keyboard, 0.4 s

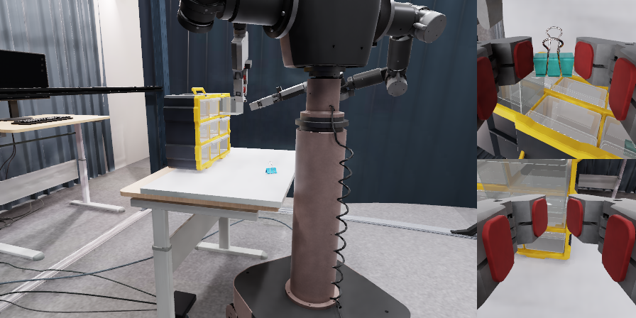R 65 107 1579, -93 34 15, 17 1 99, 26. L 11 57 1429, 2 90 43, -22 42 -88, 38. Camera 355, 0 23 97, 100 0 0

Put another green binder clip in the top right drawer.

L> a6 r12 w17 i2 e1 x1
